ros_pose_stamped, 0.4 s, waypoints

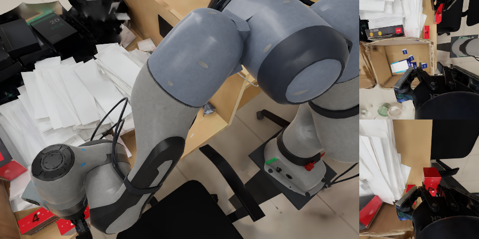R 221 202 84, -1 26 -97, -100 4 2, 39. L 340 477 345, 0 -9 -100, -100 5 0, 55. Camera -7 18 810, 38 -29 -88, -59 -80 1
right_pose: {position: {x: 0.2210, y: 0.2024, z: 0.0843}, orientation: {x: -0.685, y: 0.717, z: 0.097, w: 0.086}}
right_gripper: {position: 0.0387}
left_pose: {position: {x: 0.3401, y: 0.4766, z: 0.3448}, orientation: {x: 0.688, y: -0.725, z: 0.032, w: 0.030}}
left_gripper: {position: 0.0546}

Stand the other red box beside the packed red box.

right_pose: {position: {x: 0.2370, y: 0.2949, z: 0.0554}, orientation: {x: -0.692, y: 0.711, z: 0.089, w: 0.089}}
right_gripper: {position: 0.0384}
left_pose: {position: {x: 0.3401, y: 0.4768, z: 0.3447}, orientation: {x: 0.688, y: -0.725, z: 0.031, w: 0.030}}
left_gripper: {position: 0.0548}
